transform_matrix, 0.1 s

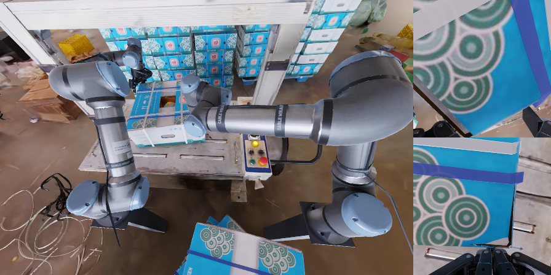R 403 88 138, 11 -7 -99, 24 -97 9, 0. L 756 575 135, -10 28 -95, -94 28 18, 88. Camera -115 3 757, 59 7 -80, 7 -100 -4
right matrix: 0.966 0.237 0.105 0.403 0.244 -0.967 -0.067 0.088 0.086 0.091 -0.992 0.138; gripper: 0.000
left matrix: -0.324 -0.941 -0.100 0.756 -0.915 0.285 0.285 0.575 -0.239 0.184 -0.953 0.135; gripper: 0.088

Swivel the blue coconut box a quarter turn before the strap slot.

right matrix: 0.961 0.250 0.115 0.411 0.258 -0.964 -0.065 0.082 0.095 0.092 -0.991 0.141
left matrix: -0.302 -0.946 -0.116 0.748 -0.917 0.255 0.306 0.580 -0.260 0.199 -0.945 0.139
